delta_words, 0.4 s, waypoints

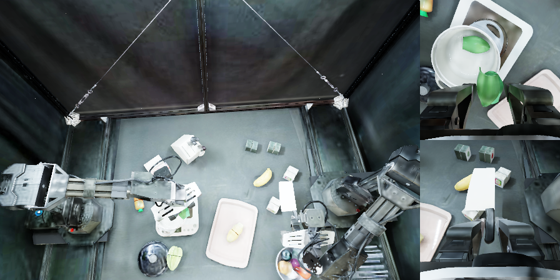R 266 895 124, -4 70 71, 100 2 4, 14. L -111 875 149, 1 100 0, 85 -1 53, 37. Camera 1009, -2 91 42, 100 2 0

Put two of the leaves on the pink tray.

R right 0 tipaway 0 close 14 L right 137 down 40 away 11 cw 12 close 3
